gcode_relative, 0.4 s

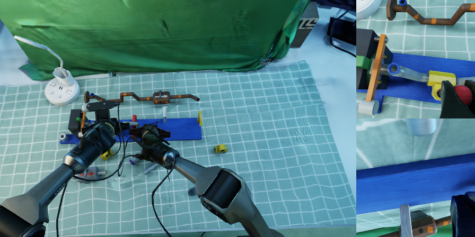R 427 54 34, 63 9 -77, 5 99 15, 0. L 405 186 130, 57 14 -81, 13 -99 -8, 18. Camera 48 -27 902, 43 -3 -90, -3 -100 2

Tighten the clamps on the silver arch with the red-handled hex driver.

T2 G91 G1 X-0.2 Y0.8 Z-1.9 A0.1 B0.0 C0.0 S2.2
